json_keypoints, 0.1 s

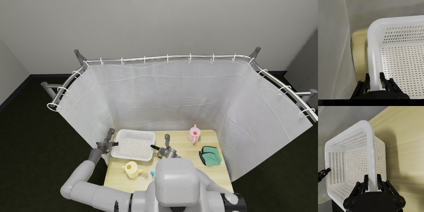R 465 148 99, 53 57 -62, -7 -70 -71, 20. L 501 475 98, 57 -7 -82, -11 -99 1, 23. Camera -95 60 1265, 66 2 -75, 1 -100 -2
{"right": {"points": [400.7, 79.0, 173.9, 466.0, 161.7, 113.0, 463.1, 133.8, 85.0]}, "left": {"points": [432.6, 483.5, 196.1, 498.9, 453.1, 98.4, 503.8, 496.0, 97.9]}}

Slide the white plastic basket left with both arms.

{"right": {"points": [401.7, 76.8, 173.0, 466.5, 152.2, 105.1, 465.0, 138.1, 90.9]}, "left": {"points": [432.1, 484.8, 195.4, 499.3, 466.3, 97.2, 501.6, 486.2, 97.1]}}
